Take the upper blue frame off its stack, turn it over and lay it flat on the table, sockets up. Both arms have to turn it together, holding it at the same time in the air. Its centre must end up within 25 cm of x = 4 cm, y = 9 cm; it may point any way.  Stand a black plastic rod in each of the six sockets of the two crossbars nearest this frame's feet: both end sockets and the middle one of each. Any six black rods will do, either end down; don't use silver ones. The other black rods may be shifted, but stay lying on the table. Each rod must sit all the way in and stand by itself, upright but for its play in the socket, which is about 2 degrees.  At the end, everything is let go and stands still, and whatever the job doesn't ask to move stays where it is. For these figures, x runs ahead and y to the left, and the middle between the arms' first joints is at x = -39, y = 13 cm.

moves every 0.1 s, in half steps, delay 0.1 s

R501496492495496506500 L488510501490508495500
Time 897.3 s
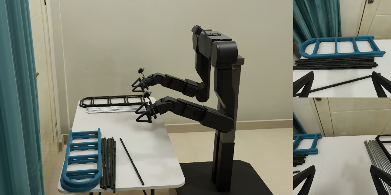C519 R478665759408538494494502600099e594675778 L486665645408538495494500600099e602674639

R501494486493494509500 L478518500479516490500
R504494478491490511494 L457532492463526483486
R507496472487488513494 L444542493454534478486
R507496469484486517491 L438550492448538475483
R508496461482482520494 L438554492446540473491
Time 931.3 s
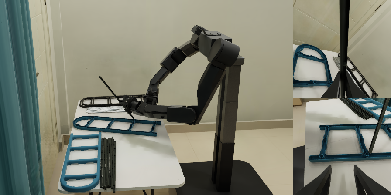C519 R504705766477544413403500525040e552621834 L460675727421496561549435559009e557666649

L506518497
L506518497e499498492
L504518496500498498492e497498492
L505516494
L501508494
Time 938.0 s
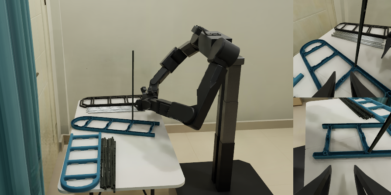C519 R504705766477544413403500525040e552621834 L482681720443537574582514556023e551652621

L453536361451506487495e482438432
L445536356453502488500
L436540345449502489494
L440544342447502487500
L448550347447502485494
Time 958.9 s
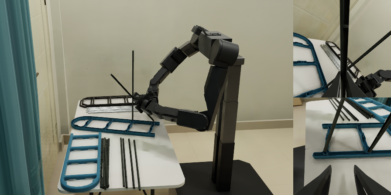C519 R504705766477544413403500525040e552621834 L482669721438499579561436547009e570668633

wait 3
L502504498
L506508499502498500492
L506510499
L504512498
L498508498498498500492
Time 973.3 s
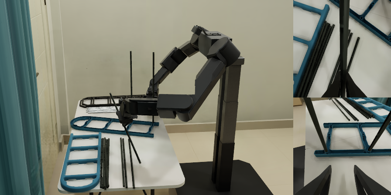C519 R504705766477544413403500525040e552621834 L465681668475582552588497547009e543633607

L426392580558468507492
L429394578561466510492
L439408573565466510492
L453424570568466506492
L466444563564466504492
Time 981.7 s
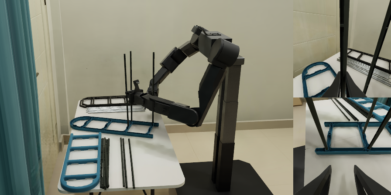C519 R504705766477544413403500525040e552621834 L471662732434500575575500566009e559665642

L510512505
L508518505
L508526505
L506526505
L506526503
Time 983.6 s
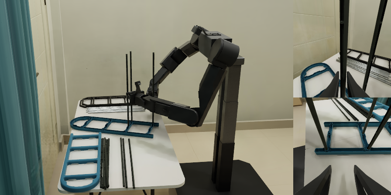C519 R504705766477544413403500525040e552621834 L472668732435501576576499565029e559666643

L500482502
L496472500503500506500
L496476500
L496480500
L514486479
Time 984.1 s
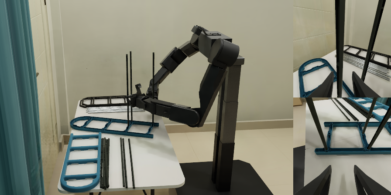C519 R504705766477544413403500525040e552621834 L473668733435501576576499565031e562666641

L532492459
L543508430492502497500
L546526416485504491500
L527526400473506489500
L514530395463508489500
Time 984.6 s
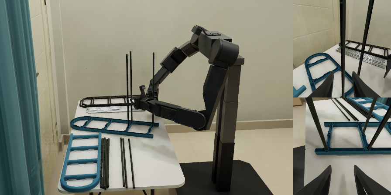C519 R504705766477544413403500525040e552621834 L482671717439514578579503561031e566663627

L505538386453510488500
L495536377449510485500
L492540373445512485496
L494548371441514483500
L496558371440514478500
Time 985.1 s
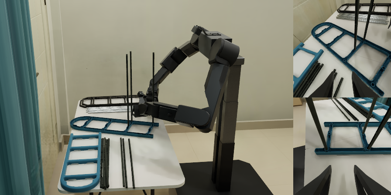C519 R504705766477544413403500525040e552621834 L483682687453558567587518545027e564650606

L493566363438512478500e470442459
L493568361438510478500e469448471
L493568361440508476500
L495568361438510476500
L493570357438510478500
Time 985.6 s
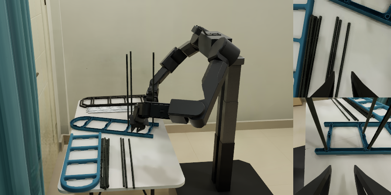C519 R504705766477544413403500525040e552621834 L482697653474593527596520521027e555636598

L494574373450508479495
L495580385457504482495
L492576429477500488500
L492570477497498492500
L496542500
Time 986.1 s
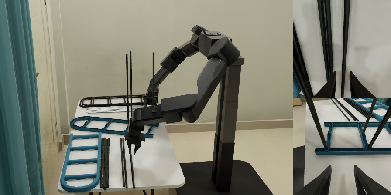C519 R504705766477544413403500525040e552621834 L480715629485599500598515510022e547630600

L500518502
L500504504
L497504506
L499504508
L499504508
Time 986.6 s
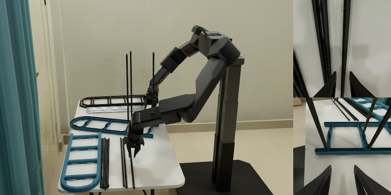C519 R504705766477544413403500525040e552621834 L480716628486599499598514511022e545630602

L499504510
L499502506
hold
hold
hold
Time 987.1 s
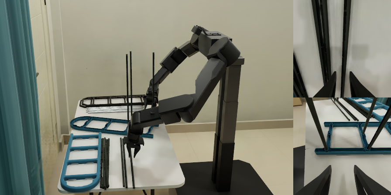C519 R504705766477544413403500525040e552621834 L480716629486599499598514511022e544630603

hold
L485506493498504502505
L469512483497510506505
L489522485498506502500
L523530490499500494500
L527526494499500494500
L520520498
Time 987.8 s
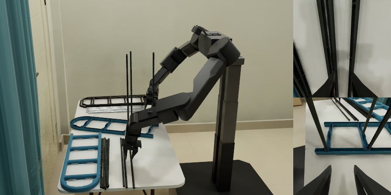C519 R504705766477544413403500525040e552621834 L478720627485599499599515506026e542629605

L510510499
L508506501
L508506501
L508506501
L506506501
L504504500
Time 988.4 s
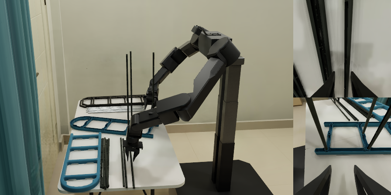C519 R504705766477544413403500525040e552621834 L479721627486599499599514506026e542630605

hold
hold
L506506501
L510512499500498498500
L516514499
L514514501
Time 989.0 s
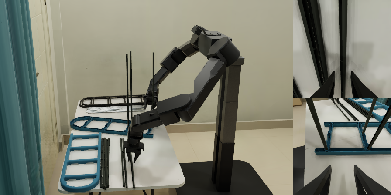C519 R504705766477544413403500525040e552621834 L481723627487599499599513507026e543631605

L514512501500500498500
L512510499
L508508499500498498500
L510510499
L510510501500498498473
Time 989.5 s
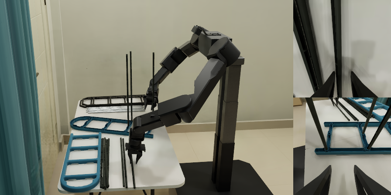C519 R504705766477544413403500525040e552621834 L482724627488599498599512507027e544632605

L512508503502500498473
L508504503502500500487
L508504499500500498492
L508504499500500498492
L508504499500500498492
L508504499
L506504499
L506504499
L506504499
L506504499
L506504501
L506504501
L504504500
L504504500
L504504500
L504502500
L504502500
L504502500
L504504500
L506480501
L510456501
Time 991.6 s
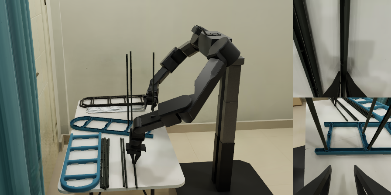C519 R504705766477544413403500525040e552621834 L485725628491600499599509507009e545632604

L490436519510494505492
L462420537519490510492
L450412562525490510492
L451410572527488509492
L449406574529484509492
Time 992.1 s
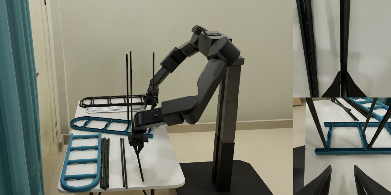C519 R504705766477544413403500525040e552621834 L486712639493599515598504517008e548633601

L446404579531484509492
L448400590537482507492
L451396598544480506492
L451390596548478506492
L455384598552476507492
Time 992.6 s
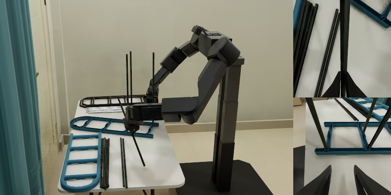C519 R504705766477544413403500525040e552621834 L478688663486584552592491538008e550637603

L457384598556472507492e510538527
L463382601564470506492e515548534
L471394596568470504492
L476404582564472504492
L483420573564470504492
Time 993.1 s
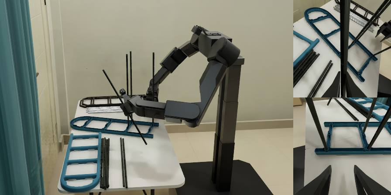C519 R504705766477544413403500525040e552621834 L472668683469549581579466551008e556648610

L491428574564468504492
L502448568560472502492
L506460563554476503492
L502476546542480502492
L503490536534484501492
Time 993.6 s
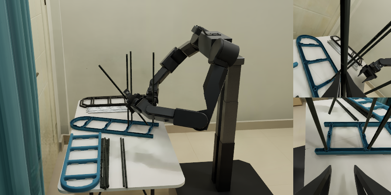C519 R504705766477544413403500525040e552621834 L474662700448507585567441545008e567662623

L500506520518490500492e522526542
L503522510e514514525
L496526498502496498492
L493530491498498496492
L488518495
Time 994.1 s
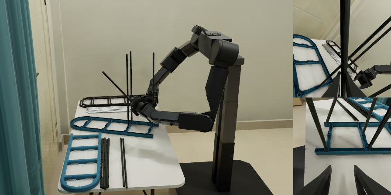C519 R504705766477544413403500525040e552621834 L478668703446500584564435542008e573668630

L486502495
L484490495
L484490497
L484490497
L484490495
L488490497
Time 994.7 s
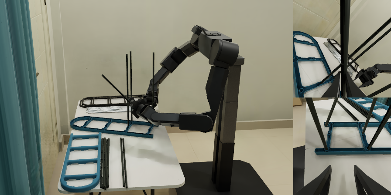C519 R504705766477544413403500525040e552621834 L478669703445501584563435542008e573668630

L490490499
L492490499
L496496500
hold
hold
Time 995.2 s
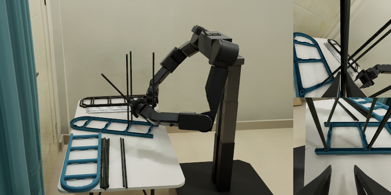C519 R504705766477544413403500525040e552621834 L477669703445501584564436543008e573668630

L508504503502498504492
L516510503503498508492
L524516504505500509492
L528528503503500508492
L524528502501500506492
L518522502502500504492
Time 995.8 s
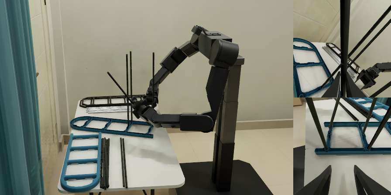C519 R504705766477544413403500525040e552621834 L480670703445493583570442542008e575668630

L512512501
L508510501
L508508501
L508508501
L508508501
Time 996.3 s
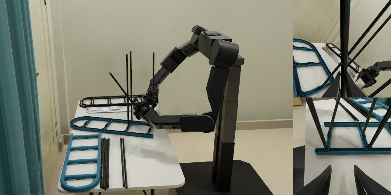C519 R504705766477544413403500525040e552621834 L481671704445492583571443542008e576668630

L504506500
hold
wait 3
L502506498
L506514499500498498492
L506516499
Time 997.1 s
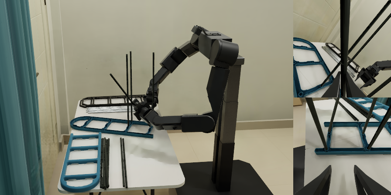C519 R504705766477544413403500525040e552621834 L482672703445492583571443541008e576669631

L506514501
L500508500
L500508500498500502492
L500508498
L498506498
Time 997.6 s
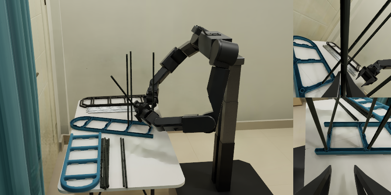C519 R504705766477544413403500525040e552621834 L483675703444493583570443542008e577669631

L498506498
L498506498
L498506500
L498504500
L498504500
L500504500
L500506500
L500506500
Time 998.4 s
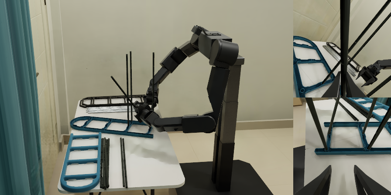C519 R504705766477544413403500525040e552621834 L483675703444492583570443542008e577669631

L500504500
hold
hold
L508490517489504509492
L515480534480508518492
L536466544480508526492
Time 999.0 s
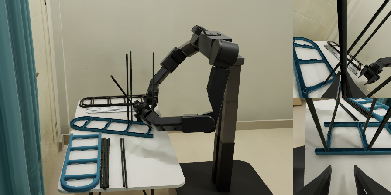C519 R504705766477544413403500525040e552621834 L484674706446496584574451545009e578669631

L550466543481504528492
L564468542483502529491
L570472545483504529491
L566480544485506527491
L564488542486508525491
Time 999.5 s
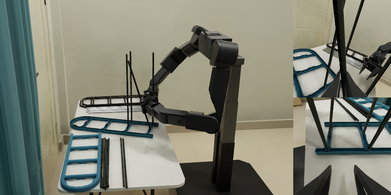C519 R504705766477544413403500525040e552621834 L496667716449498586585485550009e584671632

L559496538486506521491
L555502533488504517491
L544508526493504511491
L536514521495506508491
L521514510
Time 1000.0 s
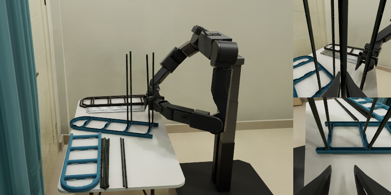C519 R504705766477544413403500525040e552621834 L505669722451500587587500549009e588672633

L512512503502500502492
L510516501
L510520501
L508520501
L508518501
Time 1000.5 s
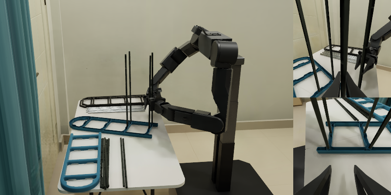C519 R504705766477544413403500525040e552621834 L505670723451497587587502549008e589672633

L508518501
L508520501
L508518501
L508518501
L508518501
L508518501
L508518501
L508518501
L508518501
L508518501
L508518501
L508516501
L508518501496500496524
L508516501496500496524
L508510501500502496519
L500482500
